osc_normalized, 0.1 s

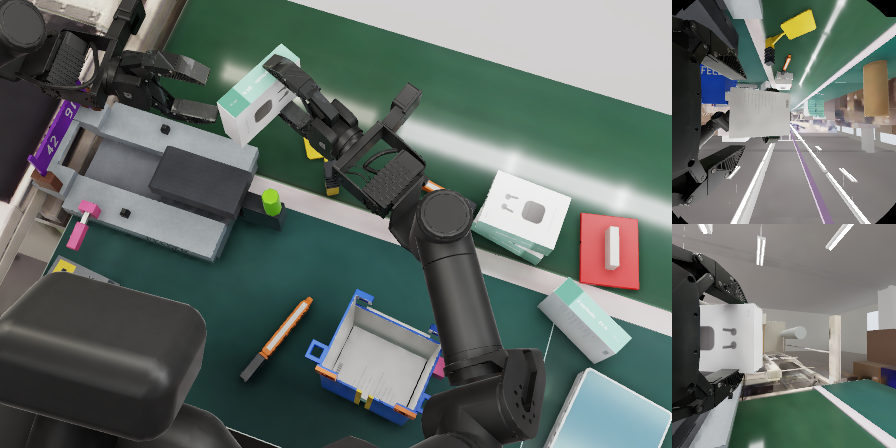R 550 68 258, 39 92 3, 2 3 -100, 98. L 494 111 258, 12 -99 -3, -1 -4 100, 108. Camera 51 -217 1200, 32 11 -94, 34 -94 0

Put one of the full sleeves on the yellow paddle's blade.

[0.000, 0.000, 0.000, 0.000, 0.000, 0.000, -0.72, 0.000, -0.018, -0.002, 0.000, 0.000, 0.000, -1.00]
